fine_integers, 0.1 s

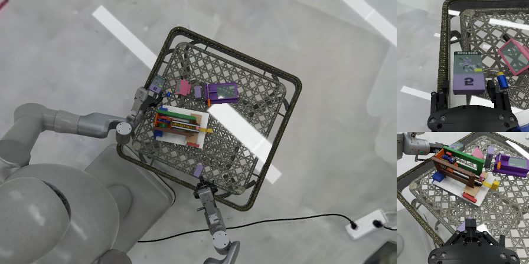R 389 -233 183, 39 76 -51, 90 -44 2, 0. L 505 178 23, 82 28 -50, 32 -95 0, 62. Camera 414 -191 1491, 7 7 -99, 71 -70 0
38871,-23264,18261,-20027,-12613,-11507,0,50450,17802,2252,-25509,-4170,-14790,6214

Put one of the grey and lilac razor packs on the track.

38872,-23257,18281,-20019,-12629,-11502,0,50652,17826,2024,-25531,-4169,-14778,2192
